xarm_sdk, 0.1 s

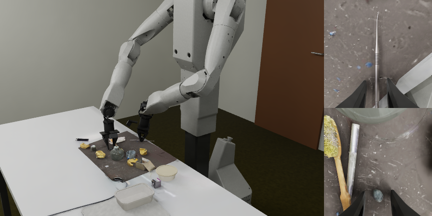R 548 -118 13, 3 17 -99, 98 -20 0, 32. L 346 -112 13, 14 -11 -98, -64 -77 0, 25. Base. Head 0 57. Camera 1299 1518 901, -53 -78 -34, -83 56 0
right.set_servo_cartesian([548.4, -117.5, 13.4, 180.0, -9.8, 78.5])
right.set_gripper_position(303)
left.set_servo_cartesian([346.0, -112.1, 12.5, -179.7, -10.0, -39.9])
left.set_gripper_position(239)
base.move(0.0, 0.0, 0.0)
head.move(0.0, 57.3)

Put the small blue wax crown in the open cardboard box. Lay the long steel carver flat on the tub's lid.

right.set_gripper_position(285)
left.set_gripper_position(222)
base.move(-0.2, 0.2, 0.0)
head.move(0.0, 57.4)
